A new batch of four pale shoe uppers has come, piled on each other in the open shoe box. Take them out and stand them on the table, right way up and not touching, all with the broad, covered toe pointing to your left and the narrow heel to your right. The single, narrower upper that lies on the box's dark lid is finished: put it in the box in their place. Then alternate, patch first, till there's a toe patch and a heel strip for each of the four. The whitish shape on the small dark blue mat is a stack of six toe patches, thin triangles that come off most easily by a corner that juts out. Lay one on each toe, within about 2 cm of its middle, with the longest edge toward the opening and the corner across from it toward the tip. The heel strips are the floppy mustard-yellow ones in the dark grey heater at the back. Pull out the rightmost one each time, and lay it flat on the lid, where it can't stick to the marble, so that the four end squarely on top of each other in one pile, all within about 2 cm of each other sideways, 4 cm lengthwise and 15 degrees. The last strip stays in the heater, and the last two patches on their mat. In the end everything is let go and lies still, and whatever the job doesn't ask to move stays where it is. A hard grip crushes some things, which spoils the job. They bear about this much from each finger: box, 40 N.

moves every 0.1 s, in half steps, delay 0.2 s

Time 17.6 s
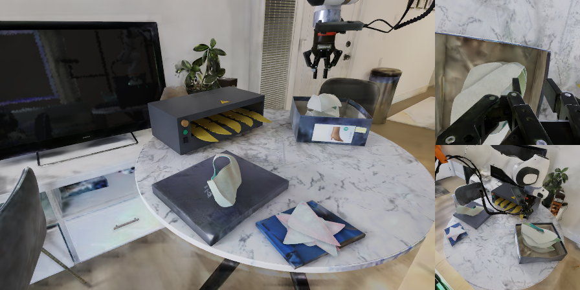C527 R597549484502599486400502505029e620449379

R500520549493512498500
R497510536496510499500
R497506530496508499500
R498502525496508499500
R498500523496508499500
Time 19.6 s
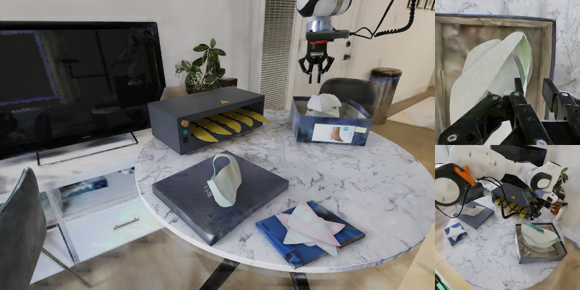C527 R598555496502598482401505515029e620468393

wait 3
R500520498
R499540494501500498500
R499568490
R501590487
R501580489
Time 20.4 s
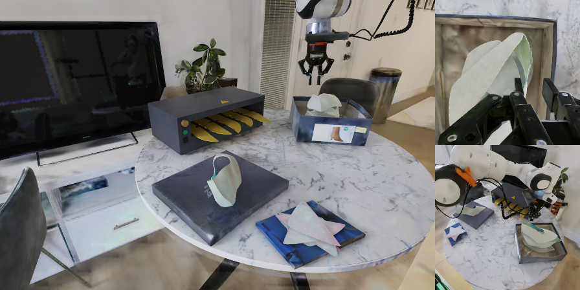C527 R598559496503598481401506515029e619469393

R501562489
R500536494
R499520496
R498510499
R496508499
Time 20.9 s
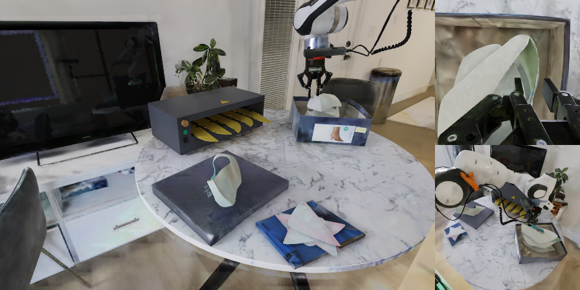C527 R599570494504598480401507515029e618471394

R495508497
R497506497
R497506497
R498506499
R498504499504498501471
R497504497504498501471
R499500494502498501473
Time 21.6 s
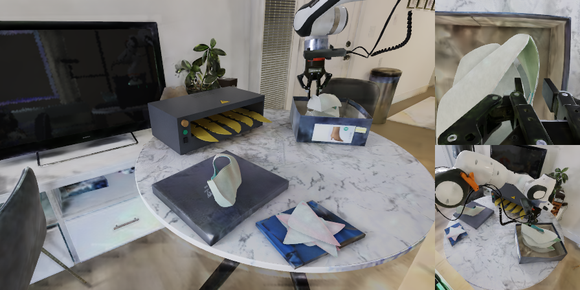C527 R598571495504598482401506515022e618471393

R500494492500498500483
R502490493500498500493
R503492495500498500493
R504494499500498500493
hold
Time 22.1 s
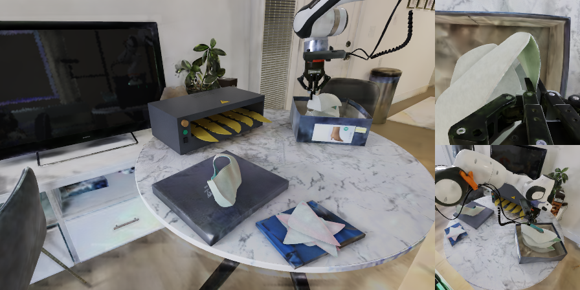C527 R598571494503598482401506515007e618470393

hold
R500502502
R501502504
R501484504
R501466504
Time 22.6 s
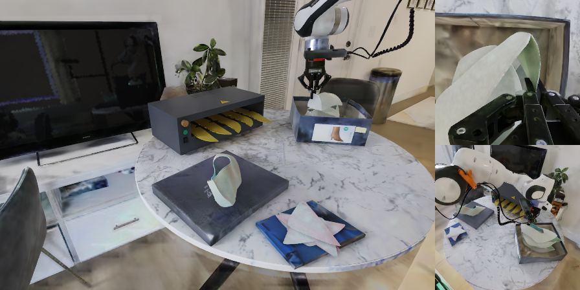C527 R598571493503598482401506514007e618468392

R501432504
R502404501
R503390497
R503386495
R505420495
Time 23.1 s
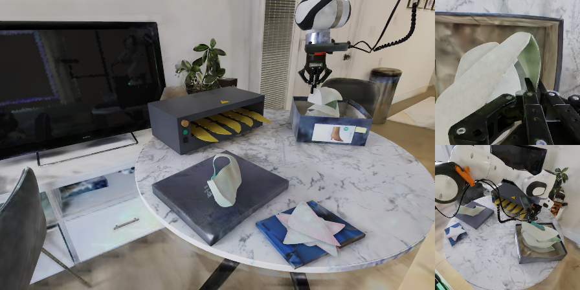C527 R598561495502599484401504515007e618466391

R505456495497500495493
R507486496497500495493
R508502498496500493493
R508504498496500493493
R508504498496500493493
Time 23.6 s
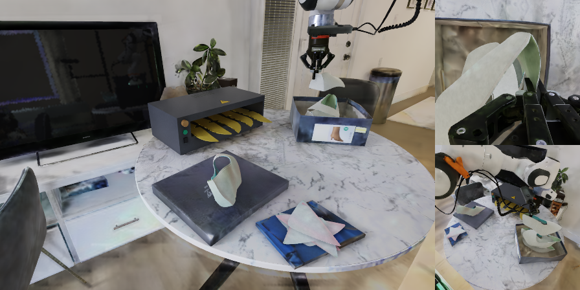C527 R597550494501599484401503515007e619462389

R506502500497500495493
R501502506
R500502508
R500502508
R501500506
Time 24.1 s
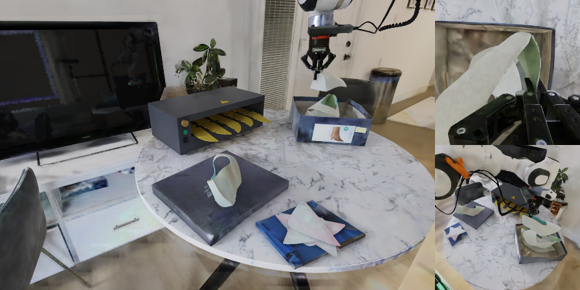C527 R598551493504598482401506513007e619463389

hold
hold
hold
hold
hold
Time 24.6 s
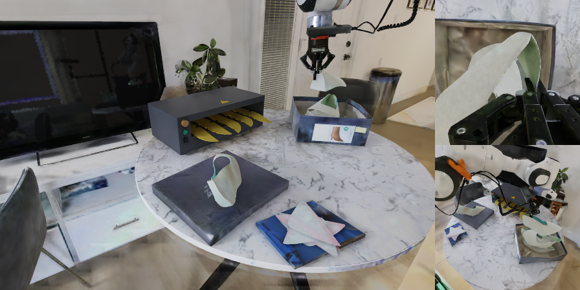C527 R598551494504598482401507514007e619463390

hold
R497500497
R497500497
R502502477500484502493
R510504458503470503493
R517506436503454503493
R519504421505444505493
R520500408504440507493
R520498400504438509493
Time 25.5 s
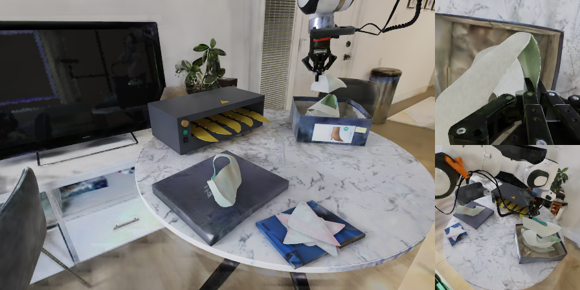C527 R601553491507598483400507499007e620459387

R521498397504438509493
R523500397504438509493
R523500397504436509493
R523502397504436509493
R524502399504436509493
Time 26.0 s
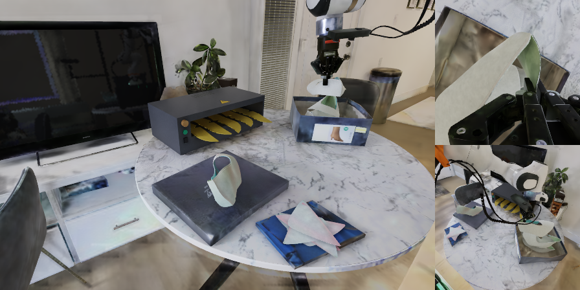C527 R605554478509599486406504465007e622446376

R522500401507436511493
R523500403507438511493
R523500403505438511493
R525500403504438509493
R526500407504436509493
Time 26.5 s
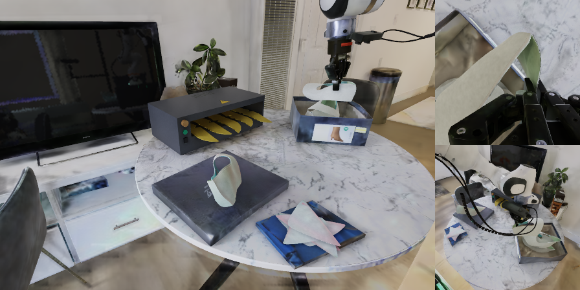C527 R609555463510599489425500434007e627436366

R526498409505436511493
R526498409505436511493
R527498411505438511493
R527498411505438511493
R527498411504438509493
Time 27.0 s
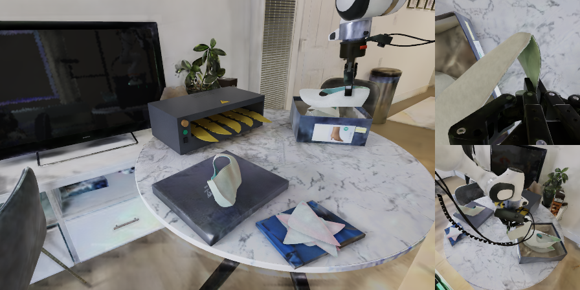C527 R613557449509599491453496412007e631430356

R525498413504438509493
R525498413504438509493
R526498415504438509493
R526498415504438509493
R526498415504438509493
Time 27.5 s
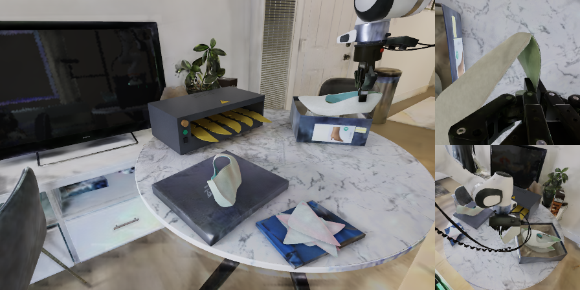C527 R617558436508599491487492401007e636425346

R526500417504438509493
R526500417504438509493
R527500419504438509493
R529500418502438510493
R529498418502438510493
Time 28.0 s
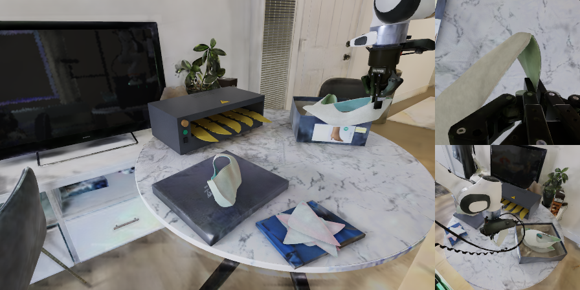C527 R622560420508599491526489404007e641423335

R527498419502438510493
R523500420504438509493
R520502418504438509493
R516510419502438510493
R515516422502438510493
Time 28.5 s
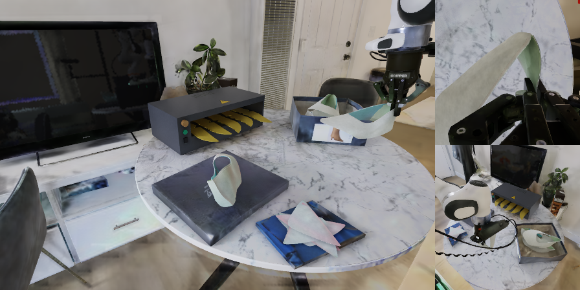C527 R627561407511599490558486420007e646422325

R511530429502438510493
R509542438502438510493
R502558452501442510493
R499568463501446510493
R495584479502462510493
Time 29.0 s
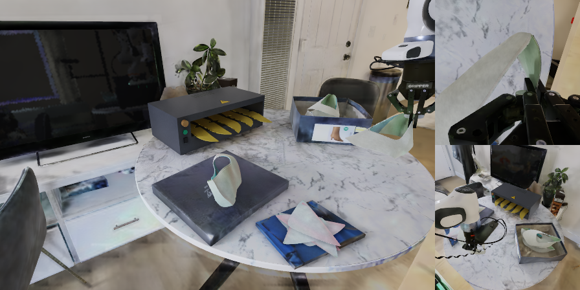C527 R631566397512599491581485443007e649422321

R495598489502476508493
R497608495501486506493
R499586496501490504493
R500582500500492502493
R500572502500494502493
